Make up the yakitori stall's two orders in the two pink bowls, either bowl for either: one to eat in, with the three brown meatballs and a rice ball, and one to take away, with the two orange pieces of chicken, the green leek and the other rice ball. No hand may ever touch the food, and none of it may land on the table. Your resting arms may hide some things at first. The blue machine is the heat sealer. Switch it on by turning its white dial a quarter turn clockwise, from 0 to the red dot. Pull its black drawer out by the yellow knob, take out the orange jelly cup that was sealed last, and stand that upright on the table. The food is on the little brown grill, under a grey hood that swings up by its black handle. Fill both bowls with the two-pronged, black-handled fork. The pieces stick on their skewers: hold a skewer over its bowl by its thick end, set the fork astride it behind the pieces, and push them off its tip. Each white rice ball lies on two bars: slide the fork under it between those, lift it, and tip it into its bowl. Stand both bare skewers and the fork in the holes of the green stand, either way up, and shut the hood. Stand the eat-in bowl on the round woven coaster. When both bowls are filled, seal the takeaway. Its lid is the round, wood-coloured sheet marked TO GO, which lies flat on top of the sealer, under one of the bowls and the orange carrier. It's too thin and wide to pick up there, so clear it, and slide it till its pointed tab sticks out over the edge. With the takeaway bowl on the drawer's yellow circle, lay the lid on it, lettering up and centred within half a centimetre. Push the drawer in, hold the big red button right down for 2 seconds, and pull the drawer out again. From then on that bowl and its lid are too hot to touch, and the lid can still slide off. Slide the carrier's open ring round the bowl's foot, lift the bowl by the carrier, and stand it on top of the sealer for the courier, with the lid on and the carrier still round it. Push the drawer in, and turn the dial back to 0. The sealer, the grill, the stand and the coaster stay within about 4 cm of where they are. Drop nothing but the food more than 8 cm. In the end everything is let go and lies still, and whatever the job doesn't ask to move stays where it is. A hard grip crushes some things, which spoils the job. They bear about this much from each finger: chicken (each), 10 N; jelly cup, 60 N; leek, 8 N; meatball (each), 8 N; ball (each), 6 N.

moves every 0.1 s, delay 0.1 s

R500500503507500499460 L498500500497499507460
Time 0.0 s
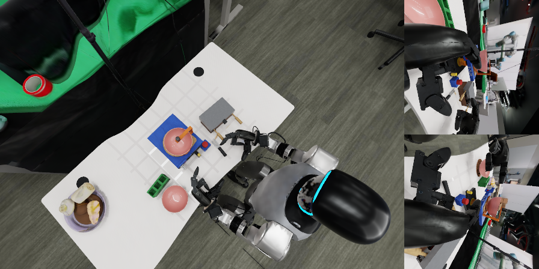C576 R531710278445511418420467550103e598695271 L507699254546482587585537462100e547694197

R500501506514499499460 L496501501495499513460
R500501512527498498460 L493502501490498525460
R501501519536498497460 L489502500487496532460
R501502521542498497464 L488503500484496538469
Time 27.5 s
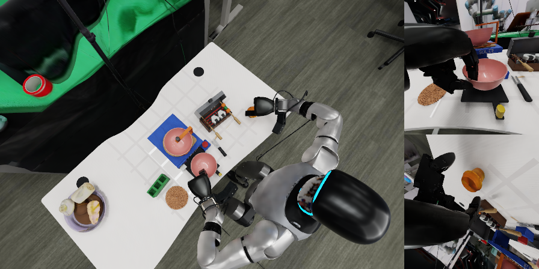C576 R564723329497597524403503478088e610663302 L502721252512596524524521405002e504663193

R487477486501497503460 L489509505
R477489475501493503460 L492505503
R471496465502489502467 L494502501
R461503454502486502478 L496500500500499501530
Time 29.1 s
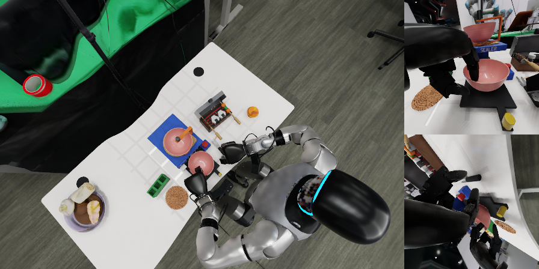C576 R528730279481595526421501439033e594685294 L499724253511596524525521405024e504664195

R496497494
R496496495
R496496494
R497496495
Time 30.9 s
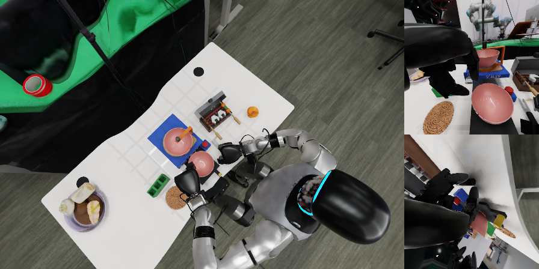C576 R525737279479594525421499438017e591688291 L491699257510596526523523406026e502650191

R500501500500500500491 L479471517
R500501500500500500491 L482479514502498500500
R500501500500500500491 L484482514
R499491499 L484486515
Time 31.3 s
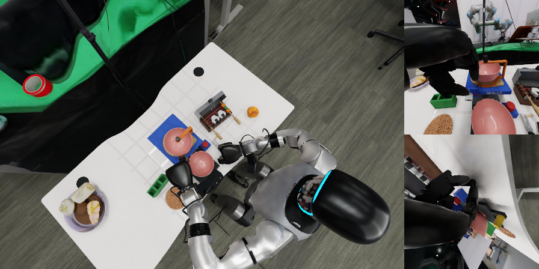C576 R525737279478594525421498438012e591688291 L484690263510596527524524406027e501647194

R499480499 L483488516501498502500
R498474497 L482493517
R500476503 L482498517500497501500e496510517
R500486505 L484502515
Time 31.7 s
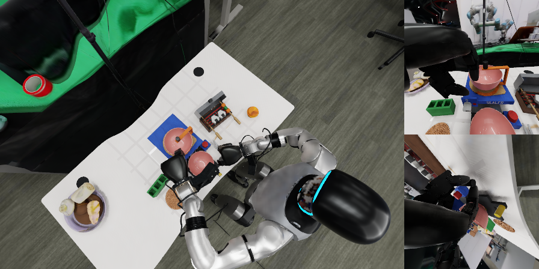C576 R524732277478594524422498437012e591687292 L481688268510596526525523406027e500647198

R501493505 L485503513500498502500
R502498506 L488501507500498502500
R502499506 L492499503
R502500506 L495497501
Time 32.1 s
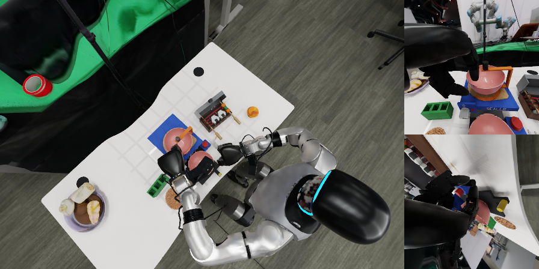C576 R524729277477594524422497437012e592687292 L478690271510596526526522406027e499650203

R502500507 L497497502
R501500505 L497497502
R501499503 L497497502
L497497501
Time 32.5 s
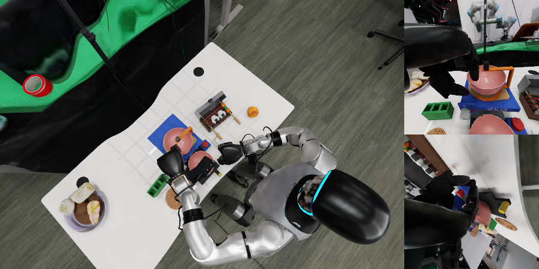C576 R525729278478594525422498438012e592686293 L477690271509596525527522406027e499650203

L498497501
L499498501
hold
hold
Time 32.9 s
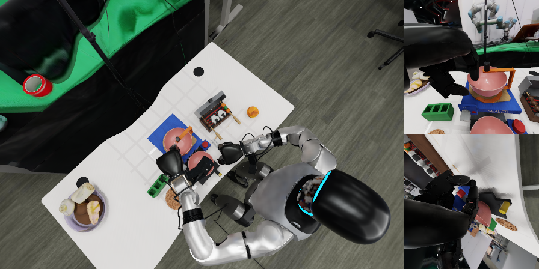C576 R525729278478594525422498438012e592686293 L477690271509596526527523406027e499651203

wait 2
R508505511499499499491 L501509503
R516509522498498497491 L502518506
R523504534500497498491 L502524506
R525496539501497501491 L500525502
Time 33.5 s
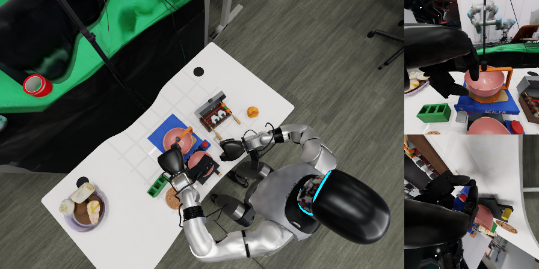C576 R530731285480595524423500436012e595683296 L478693274509596527526524407027e499652205

R517490533501498503491 L500517499498500501472
R509490524501498503491 L499509498498500501472
R503494513 L500505497499500500482
R501497508 L500505498
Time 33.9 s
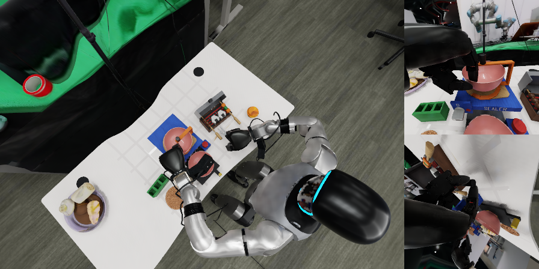C576 R534728295476594526425499434012e599678300 L477697274508596527526524406002e499655207

R500499504 L501504498
R500500504 L500504498
R500500504 L497501493
R500500504 L491498488
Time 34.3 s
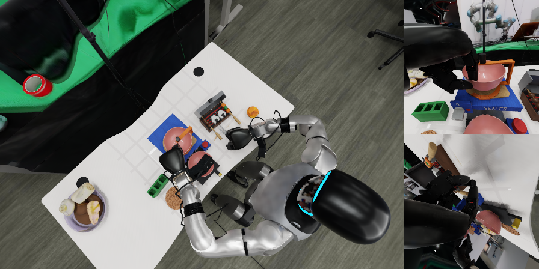C576 R534727295476594526425499434012e599677300 L477697274508596527526524406002e499654206

R500500502 L487497483
L483498481
L481499479
L480499479
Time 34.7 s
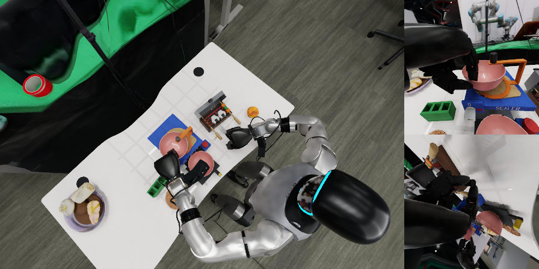C576 R534727295476594526425499434012e599677300 L472697268508596526526523406002e499654203

L478496477
L476493475
L478489477
L482487481
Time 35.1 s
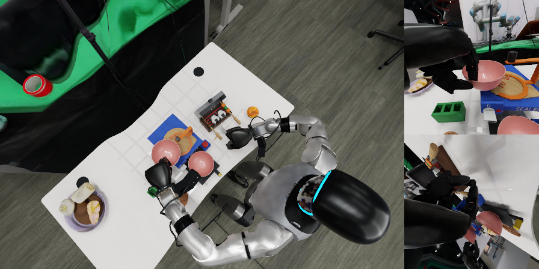C576 R534727295476594526425499434012e599677300 L464695259508596525525523406002e499653201

L489490489
L494493496
L497494500
L499495502
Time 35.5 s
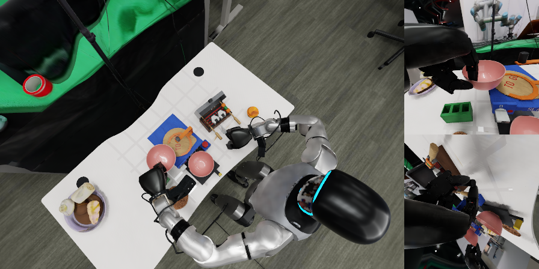C576 R534727296476594526425499434012e599677300 L461694256508597524525522406002e499653201

L499495502
L499495502
L499496501
L499497501
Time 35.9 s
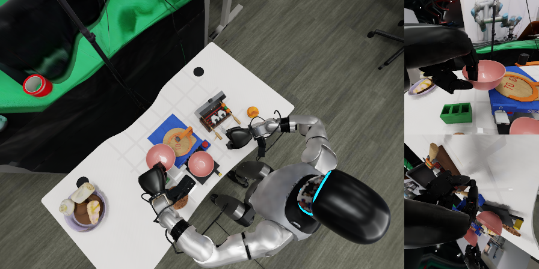C576 R534727296476594526425499434012e599677300 L461693256508596526526523406002e499652201

hold
hold
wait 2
R497500505
R494500509
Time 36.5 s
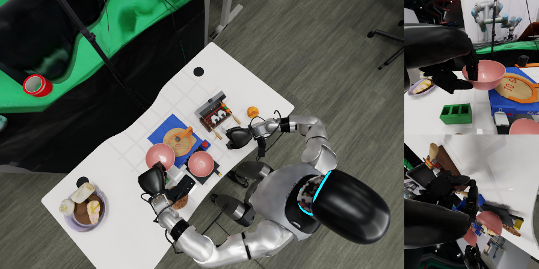C576 R534727296476593526425499434012e599677300 L461693256508596526526523406002e499652201

R490500513
R487501513
R484501513
R480498519
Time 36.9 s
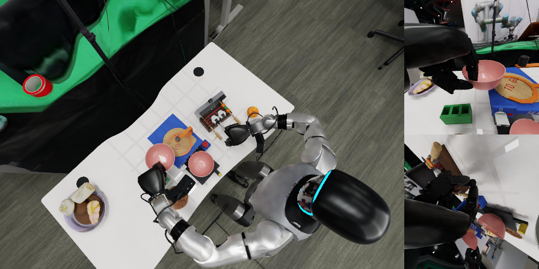C576 R532729299478595523427500432012e595676302 L461693256508596526526523406002e499652201

R478495523501503503491
R478494524502504504491
R482492521503504504491
R484491518504504504491
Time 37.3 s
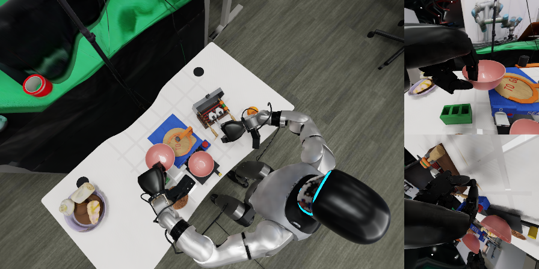C576 R528729304478595522427499432012e590676303 L461693256508596526526523406002e499652201

R488483513506503505491
R490476510507503506491
R490469507507503508491
R492468507506503508491
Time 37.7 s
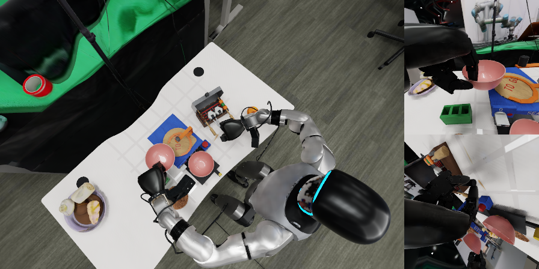C576 R527726305477594525427501432012e590675303 L461693256508596526526523406002e499652201

R492477507504503506491
R493486506503502504491
R495493505502502503491
R496494505502502502491
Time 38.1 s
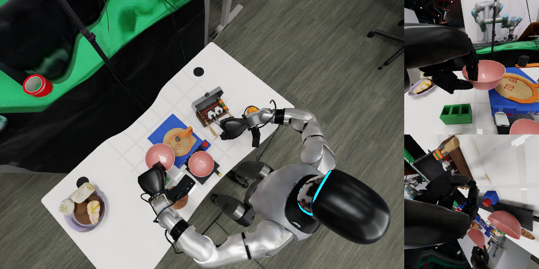C576 R526721305474592529426500433012e592674304 L461693256508596526526523406002e499652201

R496494505502501502491
R496495506
R497495505
R497496505
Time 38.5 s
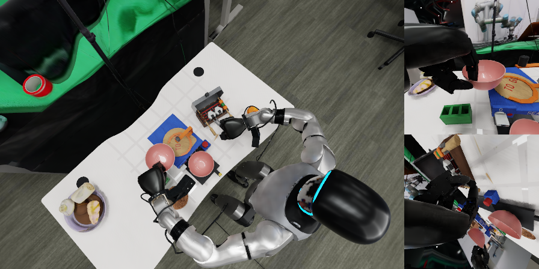C576 R526720305473592529426499433012e592673304 L461693256508596526526523406002e499652201

R498497505
R498497505
R498497505
R502498499
R506498493
R508499487502502502492
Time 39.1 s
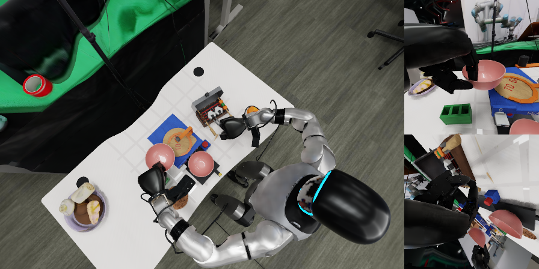C576 R526719306472591531424499435012e594674304 L461693256508596526526523406002e499652201

R509503481
R506507483504499503492
R503510488507500505492
R501512489509501506492
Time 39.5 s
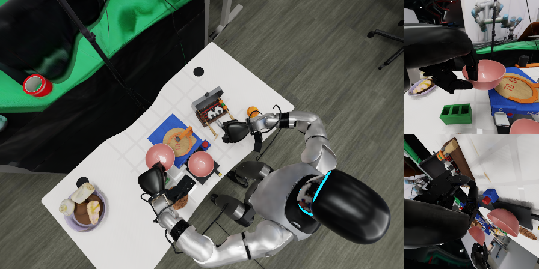C576 R529720303470588537422500437012e598675302 L461693256508596526526523406002e499652201

R499513484508500507492
R498514481507499507492
R499514482507499507492
R498514484506499506492
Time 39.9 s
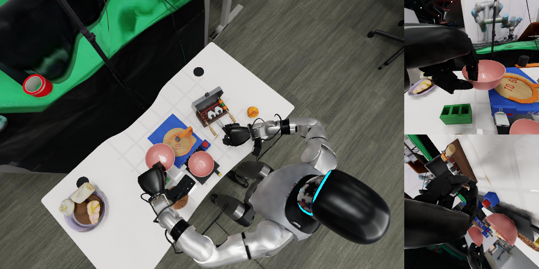C576 R529724301464580547420500440012e599679298 L461693256508596526526523406002e499652201

R498514486506499505492
R496510490503498503492
R495508493
R495506494498497499492
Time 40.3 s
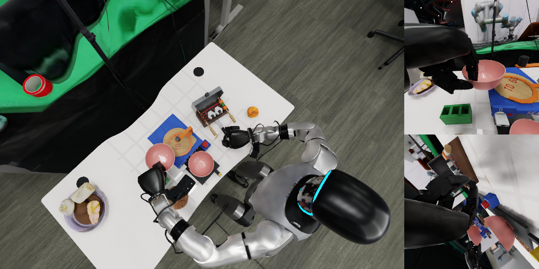C576 R528726302461574554419500441012e599682296 L461693256508596526526523406002e499652201

R494506494497497499492
R494506493497497499492
R494506494496498499492
R495505491496498500492
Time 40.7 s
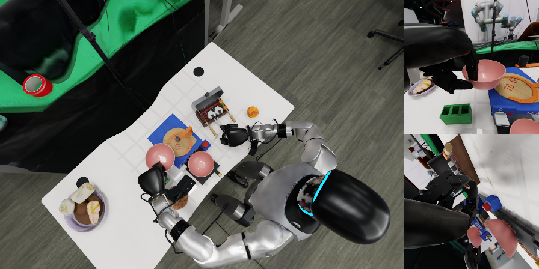C576 R526726305461574555419501441012e597682297 L461693256508596526526523406002e499652201

R497505489496497499492
R498504487497497499492e497500501
R498504487497497499492
R500505487497497500492
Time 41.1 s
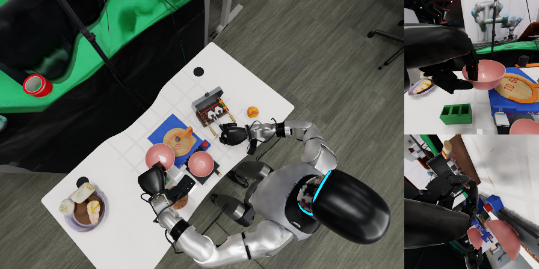C576 R525726305461574554419501441012e596682297 L461693256508596526526523406002e499652201

R501505488497497499492
R500504490498497499492
R500503492
R499502495
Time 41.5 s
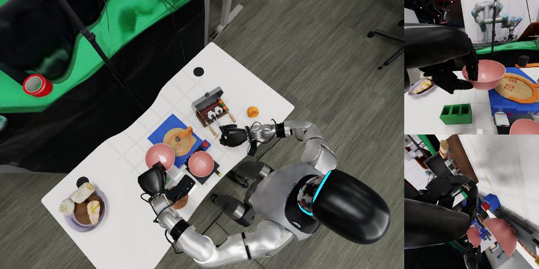C576 R525727303460576552421500439012e596682297 L461693256508596526526523406002e499652201

R498500498
hold
hold
hold
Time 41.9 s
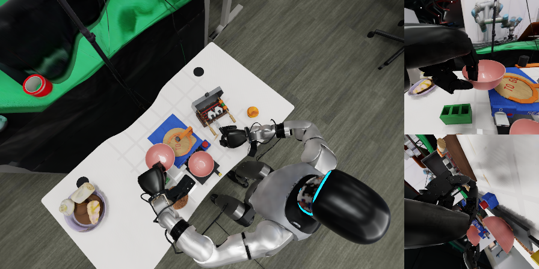C576 R525727302460576551421500439012e596682297 L461693256508596526526523406002e499652201

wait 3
R499501501501499500492
R498500502
R498500502
R498500502
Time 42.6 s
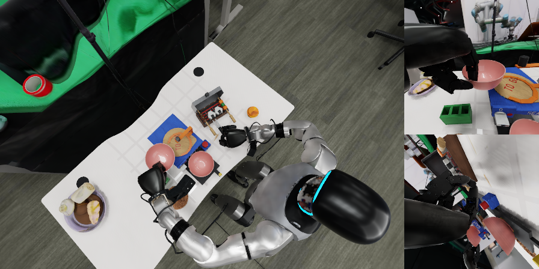C576 R524727303460575552421500439012e595682297 L461693256508596526526523406002e499652201

R498501502
R498501503
R498501503
R498500504
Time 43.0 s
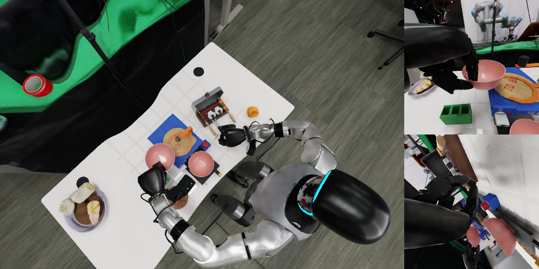C576 R524727304460575552421500438012e594682297 L461693256508596526526523406002e499652201

R497500504
R496500506
R496500507
R497499506
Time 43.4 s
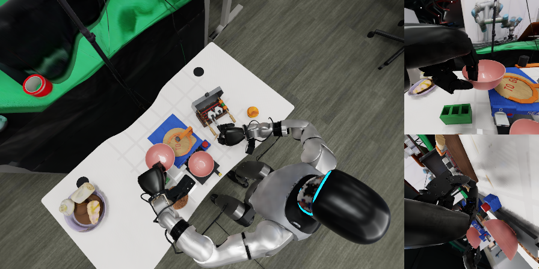C576 R522728305459575552422501438012e593682298 L461693256508596526526523406002e499652201

R497499506
R495499507
R496499508
R496499508
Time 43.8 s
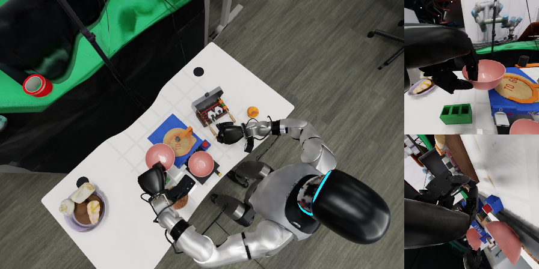C576 R521728307459575552422501438012e591681298 L461693256508596526526523406002e499652201

R496499508
R496499508
R496499508
R495499508
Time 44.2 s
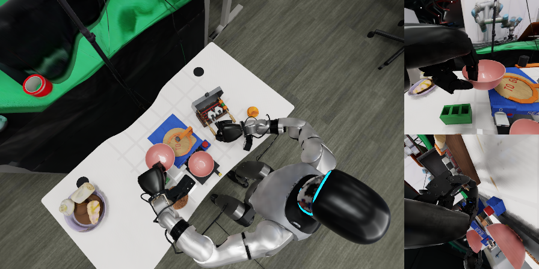C576 R520728309460575552422501438012e590681299 L461693256508596526526523406002e499652201

R496499506
R497499506
R496498507
R496495507501500501492
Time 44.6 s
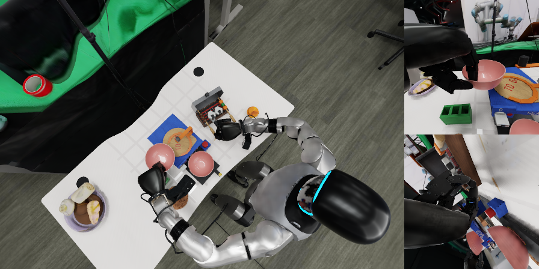C576 R519728311460575552422501438012e588681299 L461693256508596526526523406002e499652201

R497494506502500502492
R499492503502500502492
R499489503503500502492
R500489503503500502492
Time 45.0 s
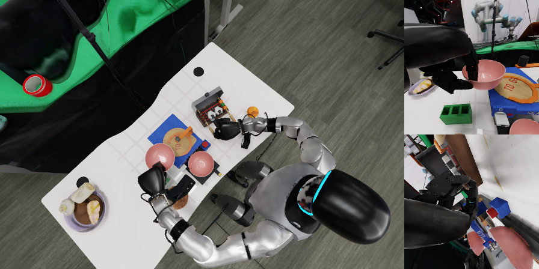C576 R518727311459575552422500438012e588681299 L461693256508596526526523406002e499652201

R501488504503500503492
R501487504503500503492
R500488504503500502492
R502489506504500501492
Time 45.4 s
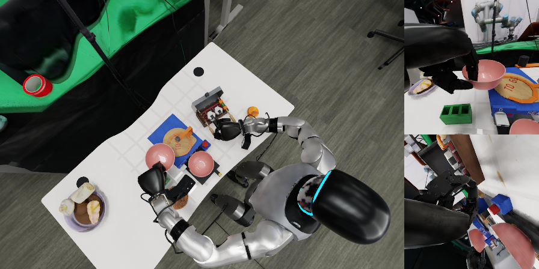C576 R517724310456573552422498437012e589680299 L461693256508596526526523406002e499652201

R504490508504501500492
R504490507503501501492
R504490507503501501492
R504489507503501500492
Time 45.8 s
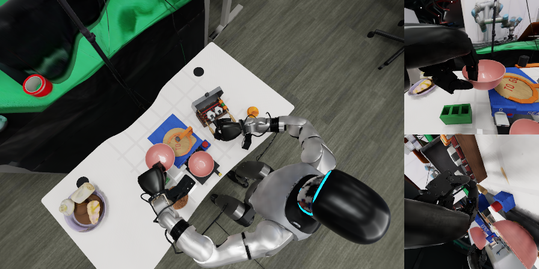C576 R518722309456572553422499437012e590680300 L461693256508596526526523406002e499652201

R503490508504501500492
R503493507503501500492
R503496507
R503497508
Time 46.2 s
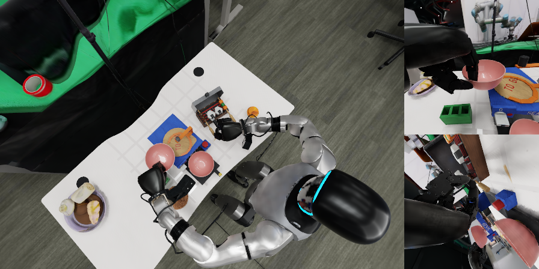C576 R518720309455571554423499437012e591679301 L461693256508596526526523406002e499652201

R504497509
R504497509
R502498506
R501499503
